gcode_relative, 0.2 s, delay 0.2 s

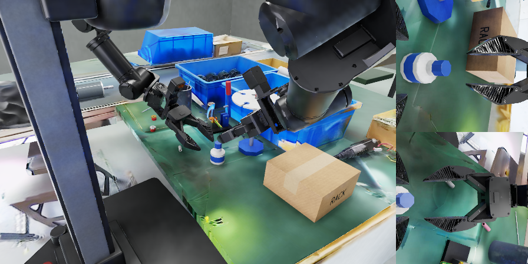R 228 -110 102, -15 75 -64, 98 20 0, 39. L 213 -41 41, 21 -88 -43, -97 -23 -1, 65. Camera -246 -626 523, 51 70 -50, 81 -59 0

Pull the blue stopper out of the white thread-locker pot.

T1 G91 G1 X-1.3 Y5.1 Z-9.1 A0.0 B0.0 C0.0 S40.4
T2 G91 G1 X2.1 Y-12.9 Z-6.2 A0.0 B0.0 C0.0 S64.0
